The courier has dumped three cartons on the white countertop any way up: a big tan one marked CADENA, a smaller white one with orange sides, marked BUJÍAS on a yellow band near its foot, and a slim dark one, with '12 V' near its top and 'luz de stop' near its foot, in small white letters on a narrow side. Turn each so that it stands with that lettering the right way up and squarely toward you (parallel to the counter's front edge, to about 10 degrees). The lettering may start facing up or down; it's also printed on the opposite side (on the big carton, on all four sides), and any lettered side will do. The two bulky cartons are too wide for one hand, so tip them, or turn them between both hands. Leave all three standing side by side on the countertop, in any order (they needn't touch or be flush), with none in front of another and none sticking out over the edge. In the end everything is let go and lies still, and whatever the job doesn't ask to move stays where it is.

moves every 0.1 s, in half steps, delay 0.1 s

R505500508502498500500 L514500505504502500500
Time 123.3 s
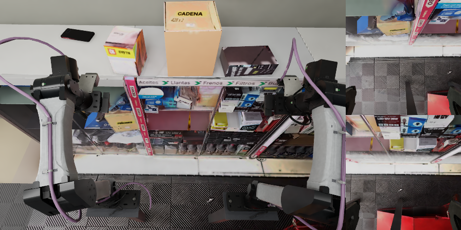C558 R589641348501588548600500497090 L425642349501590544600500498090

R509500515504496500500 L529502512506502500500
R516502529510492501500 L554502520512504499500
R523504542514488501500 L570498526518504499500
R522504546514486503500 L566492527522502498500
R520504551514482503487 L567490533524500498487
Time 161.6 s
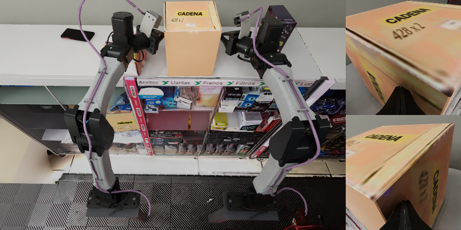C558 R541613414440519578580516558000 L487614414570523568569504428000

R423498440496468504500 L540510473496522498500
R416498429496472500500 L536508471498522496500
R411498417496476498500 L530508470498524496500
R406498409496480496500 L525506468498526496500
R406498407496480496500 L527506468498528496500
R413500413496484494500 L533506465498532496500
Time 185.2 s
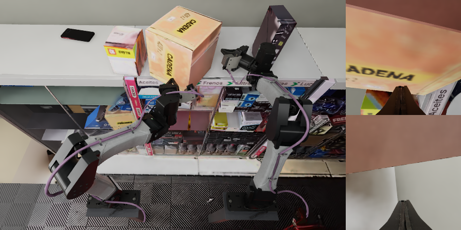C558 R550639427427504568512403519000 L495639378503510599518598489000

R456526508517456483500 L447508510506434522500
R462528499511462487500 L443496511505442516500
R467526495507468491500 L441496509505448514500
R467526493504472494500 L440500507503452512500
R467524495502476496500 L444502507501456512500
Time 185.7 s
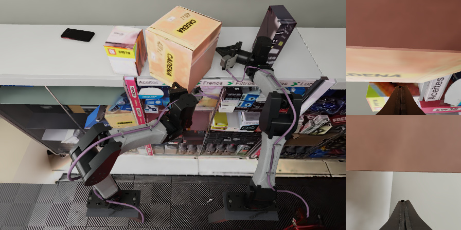C558 R545641431414504551499400507000 L497643378483508598507600493000

R469524494500478496500 L448504506501458510500
R473524494500480496500 L450504506501462510500
R476524496498480496500 L450508506499462510500
R476524496498480498500 L452510506499464510500
R479524494496484498500 L450506506499466510500
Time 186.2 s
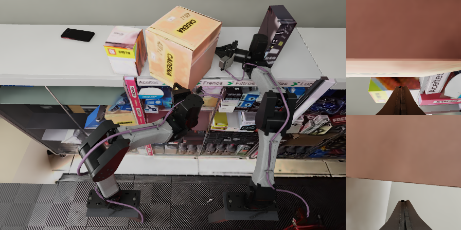C558 R541642432409505542495400501000 L498644378474506596504600494000

R483524491494490500500 L448504506499470508500
R487520491492494501500 L446502506499472508500
R489516493492494501500 L448502506499472508500
R489516493492496501500 L448502506499474508500
R490516495492496501500 L448504506498474506500
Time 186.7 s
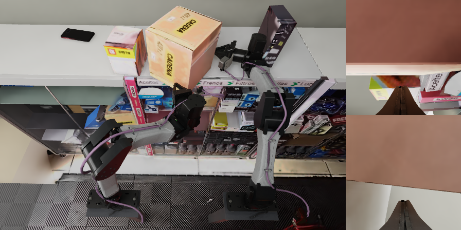C558 R539643431408505538494400500000 L498644378471506595503600495000

R492514497494496500500 L456504504498478506500
R494512496494498500500 L462504505498480504500
R498510500 L474502502500486502500
R500506500 L486500501500492502500
R502504500 L494500498
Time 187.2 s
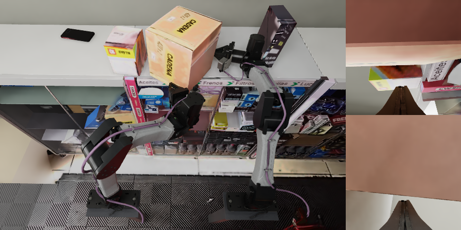C558 R538645431407506537495400502000 L493644379461506592500600494000

R502504500
R502504500
R500504500
R500504500
R502504500
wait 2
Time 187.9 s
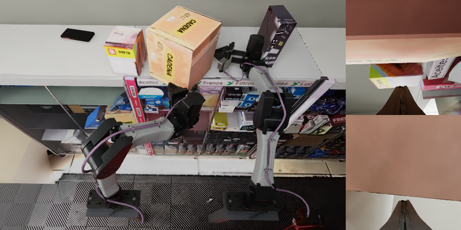C558 R538645430407506536495400503000 L492644378460505591500600494000

hold
hold
R496498500500498502500 L508502501500506498500
R492498497500494502500 L514504503500510498500
R483498493500488504500 L530504504500518496500
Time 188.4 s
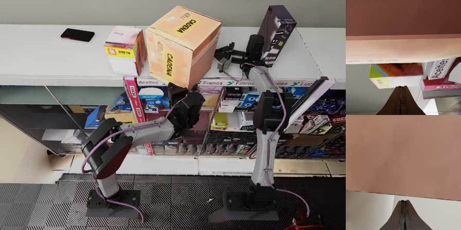C558 R538646430407506536495400503000 L493644379460505592500600494000

R475496490500484504500 L539506505500522494500
R473490490502484504500 L541506505500522496500
R475480486504486504500 L541506505500520496500
R479474484506488504500 L539504505500518496500
R483474483506490504500 L537504505500516496500
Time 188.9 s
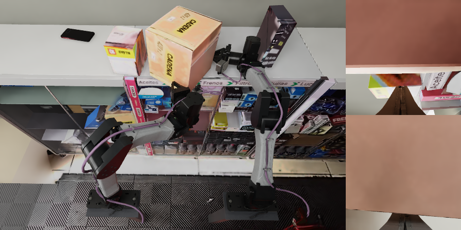C558 R535648429405505529496400505000 L496644380469506595502600494000

R483476483506490504500 L535500507500514496500
R485478485504492504500 L531496506502512494500
R485478483504494502500 L529490508502510494500
R482476481504494502500 L527486508503508492500
R482474479506494502500 L525484506503506492500
